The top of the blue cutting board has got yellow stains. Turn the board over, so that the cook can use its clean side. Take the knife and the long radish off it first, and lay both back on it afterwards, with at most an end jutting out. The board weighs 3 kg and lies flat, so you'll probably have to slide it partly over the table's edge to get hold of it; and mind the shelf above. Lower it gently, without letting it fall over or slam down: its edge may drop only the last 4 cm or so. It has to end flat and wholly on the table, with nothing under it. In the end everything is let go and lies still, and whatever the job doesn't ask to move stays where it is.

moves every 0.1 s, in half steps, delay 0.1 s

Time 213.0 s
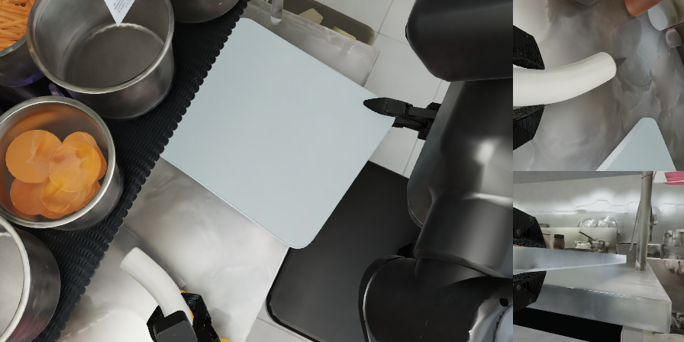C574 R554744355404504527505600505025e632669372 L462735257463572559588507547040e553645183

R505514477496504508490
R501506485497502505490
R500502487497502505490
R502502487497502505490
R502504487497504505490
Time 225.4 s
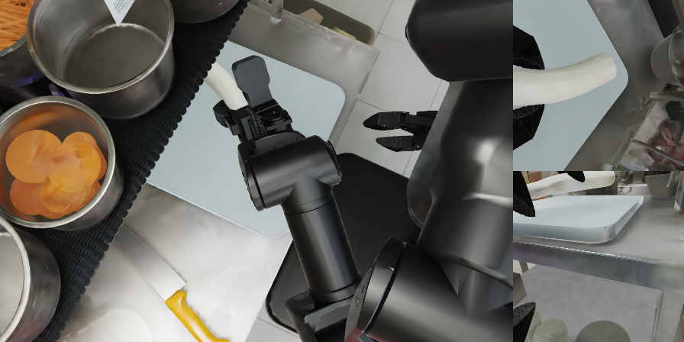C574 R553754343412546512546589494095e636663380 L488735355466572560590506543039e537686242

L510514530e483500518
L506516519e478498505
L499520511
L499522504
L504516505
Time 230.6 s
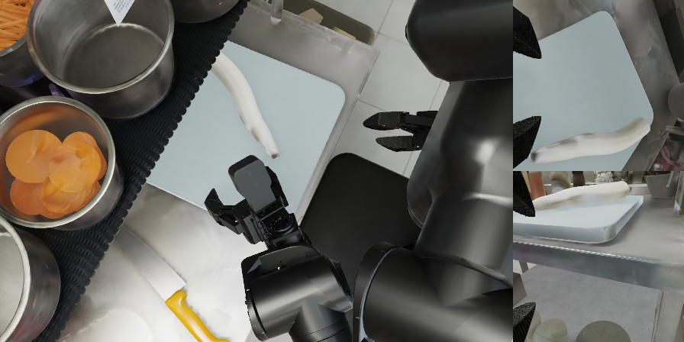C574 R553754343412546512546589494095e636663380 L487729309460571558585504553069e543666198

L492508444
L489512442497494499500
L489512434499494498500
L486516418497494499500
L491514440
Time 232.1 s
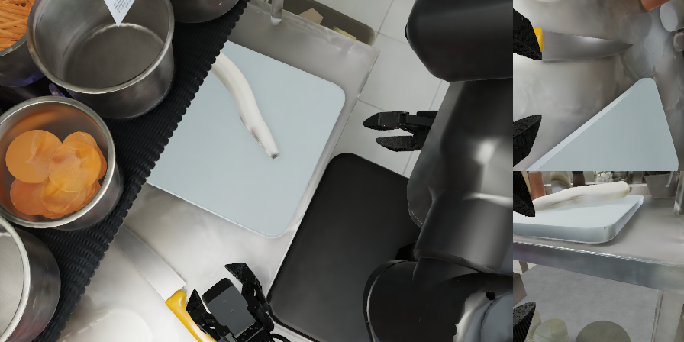C574 R553754343412546512546589494095e636663380 L478736267455571554578501563066e557639181

L485518423497492499500
L489512442499494498500e520492502
L492512452
L490508457500496500500
L490508457
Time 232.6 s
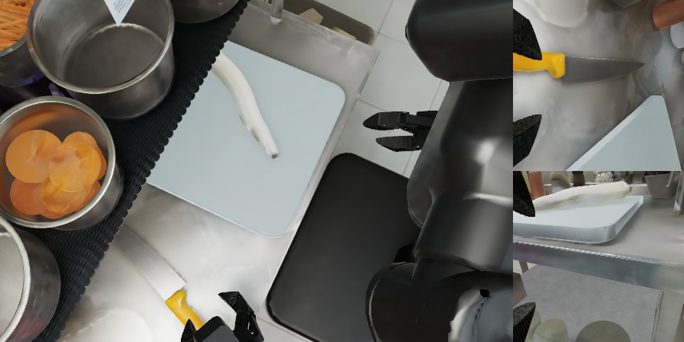C574 R553754343412546512546589494095e636663380 L476739254454572553576500565066e560637181

L492508465498496501500
L494506470
L496506476
L496504480499498498500
L496504482
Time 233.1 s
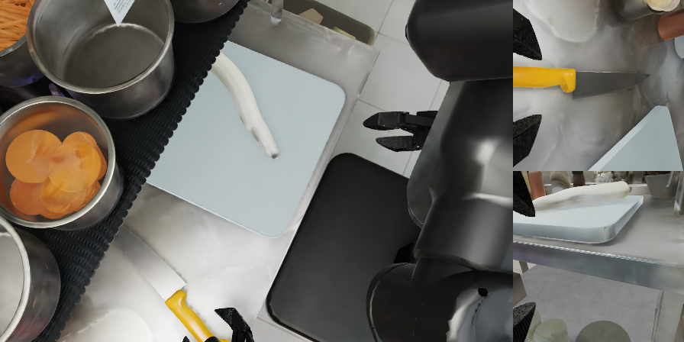C574 R553754343412546512546589494095e636663380 L474740247453572552574500567066e562636181

L497504484
L499504484500498500500
L497502484
L497502486
L497502491
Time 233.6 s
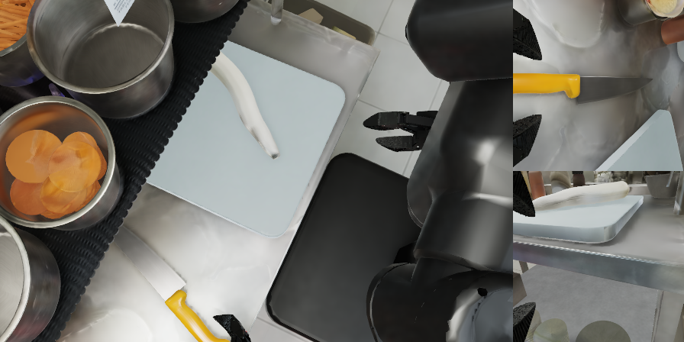C574 R553754343412546512546589494095e636663380 L474740244453572552574499567066e562636181

L500502494
L501500496
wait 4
L487518513
L478532524500498500500
L475534527
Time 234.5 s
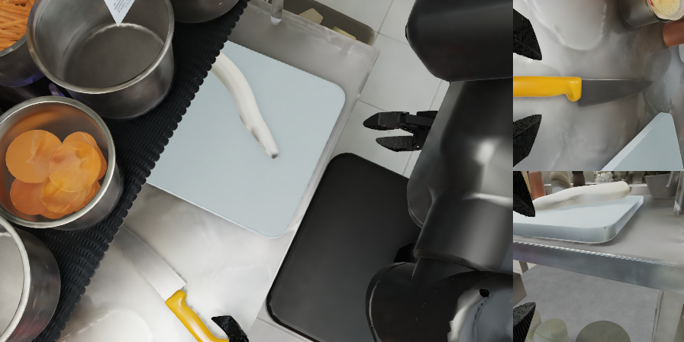C574 R553754343412546512546589494095e636663380 L473743245453572551573500568066e561637182

L485520518
L487516513
L489518512
L488518515
L489514512
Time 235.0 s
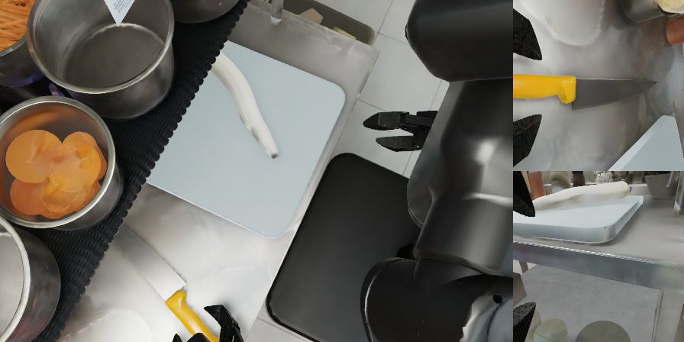C574 R553754343412546512546589494095e636663380 L469748249453572551573499569066e557644183

L492512509
L494512506
L493510504
L493510504
L496510506
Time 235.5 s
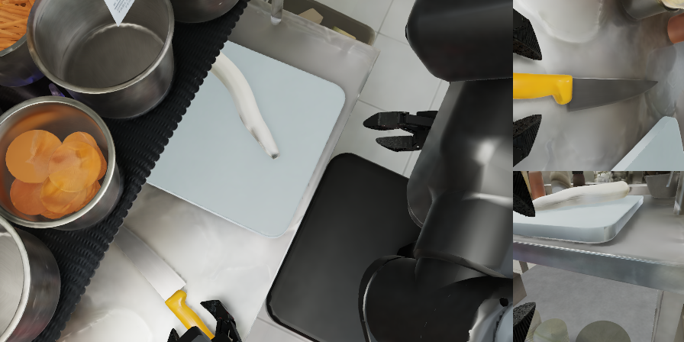C574 R553754343412546512546589494095e636663380 L467750251452572551573499569066e555647185

L497510505498498501500
L497506503498498501460
L501502502500500500460
L501500502500500500460
L500500500500500500460
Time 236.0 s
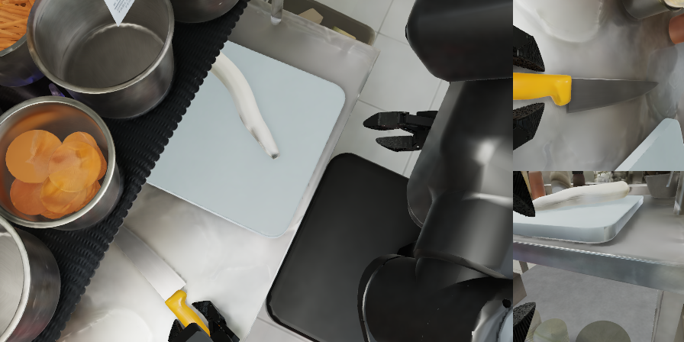C574 R553754343412546512546589494095e636663380 L466751252452572550572500569034e554648185

L500502500500500500471
L500502500500500500471
L502502499500500500471
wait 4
L506456513
L513412525
L513414553
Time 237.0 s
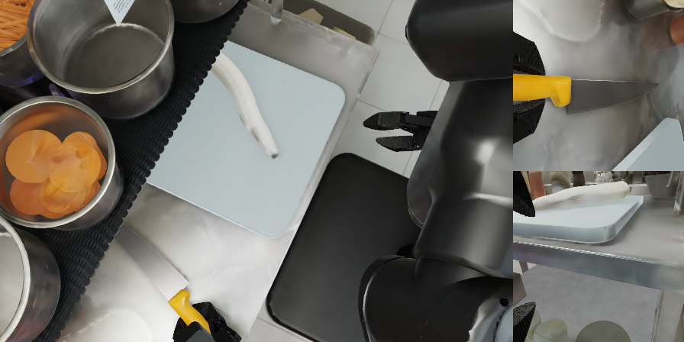C574 R553754343412546512546589494095e636663380 L468747252452573549572499570029e555646185

L517450564
L526472572502500499490
L514478550
L513484553503498501490e509522514
L518494559e509532520
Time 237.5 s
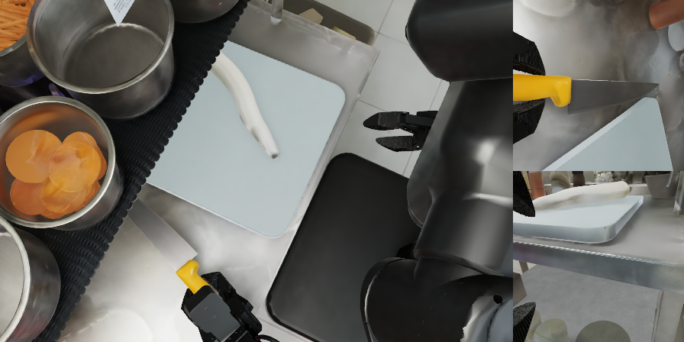C574 R553754343412546512546589494095e636663380 L473738264452573549571500570029e557644184

L527488582
L513488557
L514490556503498503490
L517492564
L529488581
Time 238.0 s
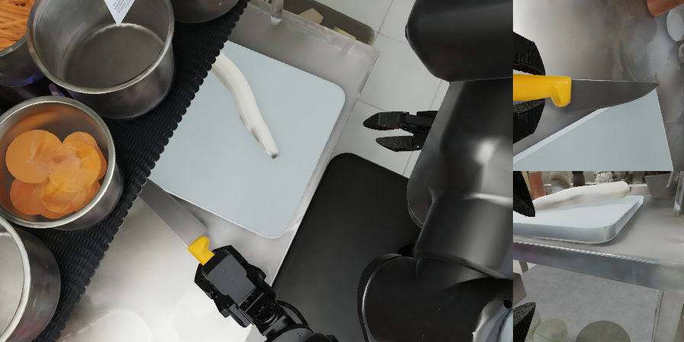C574 R553754343412546512546589494095e636663380 L479739277451573547570501572029e558652188

L514486556
L514488556504498501490
L517492564
L525490580
L512488555
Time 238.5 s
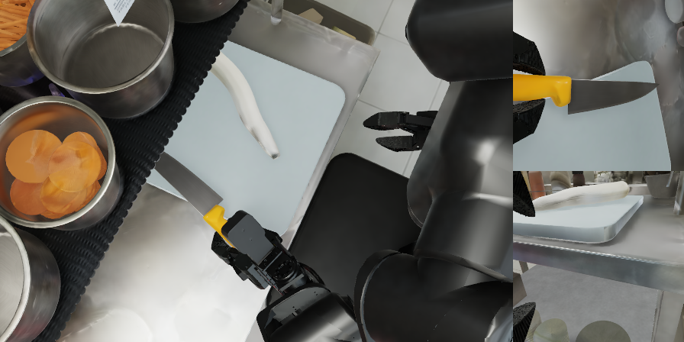C574 R553754343412546512546589494095e636663380 L485739292450573547569500573029e559660195

L513492553503498503490e512532536
L514498554e514534544
L522500560
L513500544502498499490
L506508530
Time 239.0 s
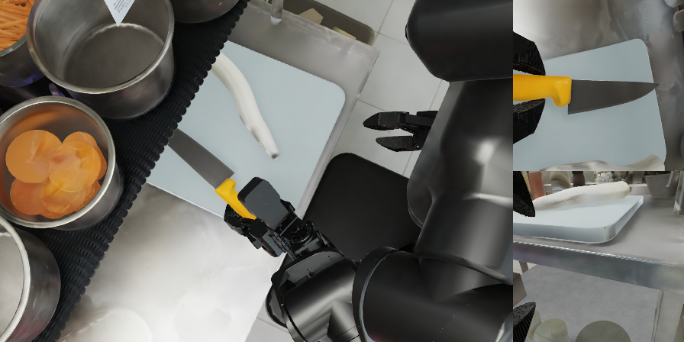C574 R553754343412546512546589494095e636663380 L490739304449573547568500573029e561667204

L501514521
L498514513
L497508511
L497506509
L495504510
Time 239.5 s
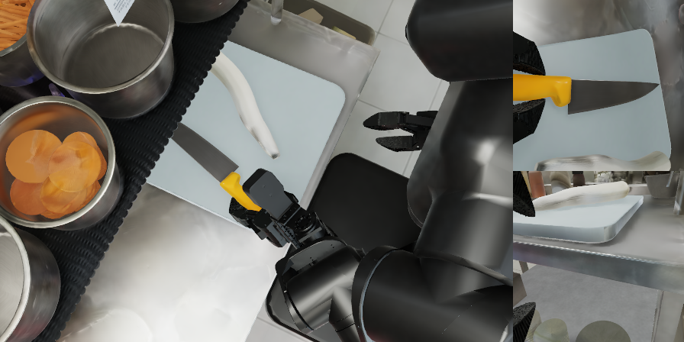C574 R553754343412546512546589494095e636663380 L492744308450573546568500574029e561670207

L497504509
L497502509
L496502508
L497504505
L499502503
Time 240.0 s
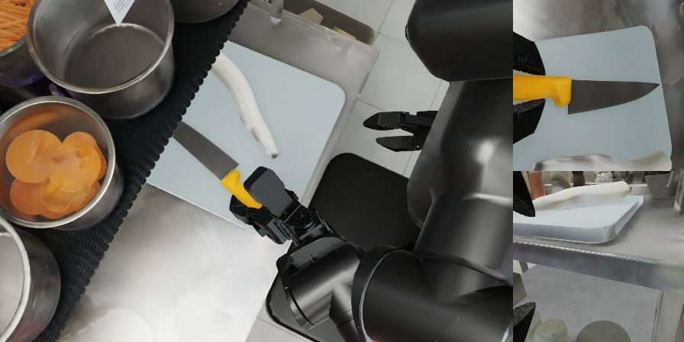C574 R553754343412546512546589494095e636663380 L491745310449572547567500574029e561671209

hold
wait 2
L500502500500500500533
L500502500500500500533
L500500500500500500530
L496496501501500502514
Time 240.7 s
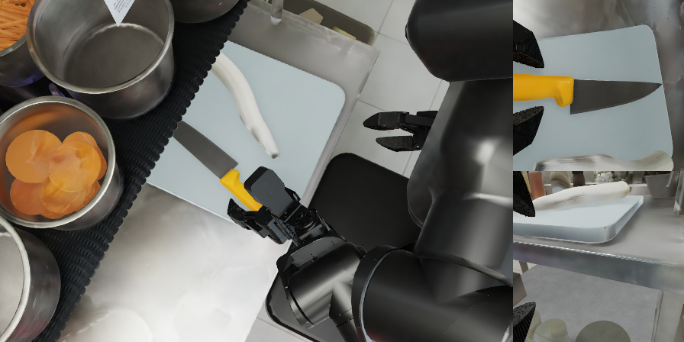C574 R553754343412546512546589494095e636663380 L492746310449572547567500574053e561671209

L496496501
hold
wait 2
L518474484
L537448467
L548438455
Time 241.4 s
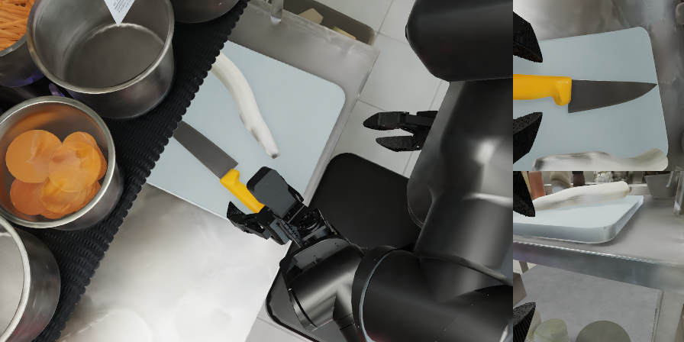C574 R553754343412546512546589494095e636663380 L493742308448571547567500574061e563668206

L549440452
L549440452
L552440453
L532464470
L515492487
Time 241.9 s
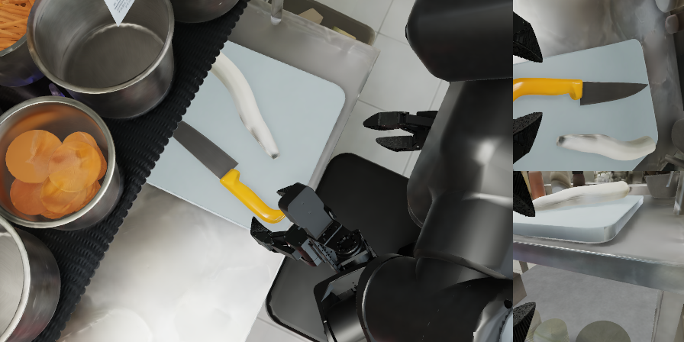C574 R553754343412546512546589494095e636663380 L504726298448571547567500574061e569654194

L501502496
hold
hold
hold
hold
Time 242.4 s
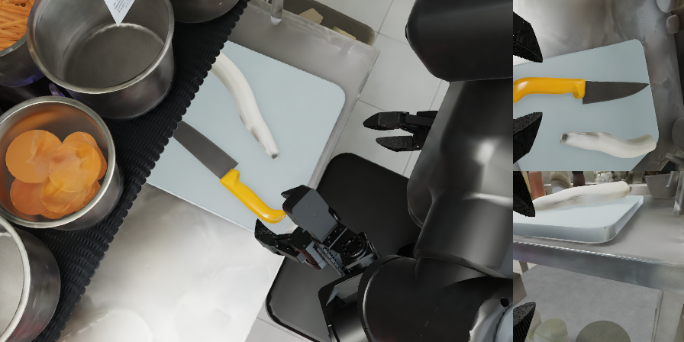C574 R553754343412546512546589494095e636663380 L505726298449572547567500574061e569652193

hold
hold
hold
hold
hold
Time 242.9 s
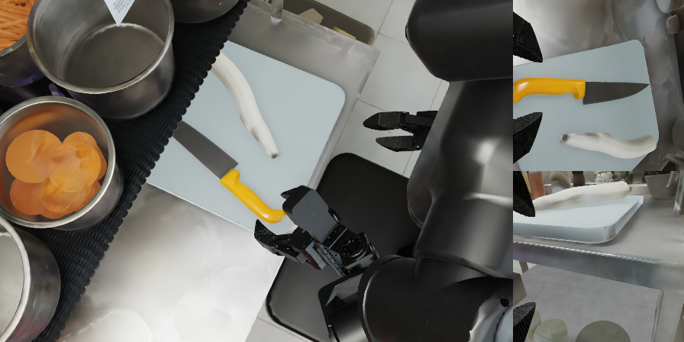C574 R553754343412546512546589494095e636663380 L505726297449572547567500574061e569652193

hold
hold
hold
hold
hold
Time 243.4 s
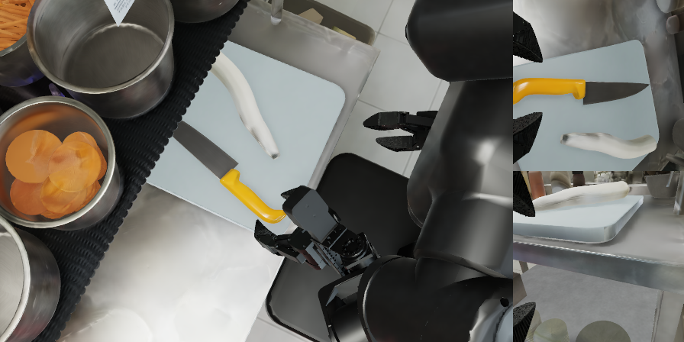C574 R553754343412546512546589494095e636663380 L505726297449572547567500574061e569652193

done
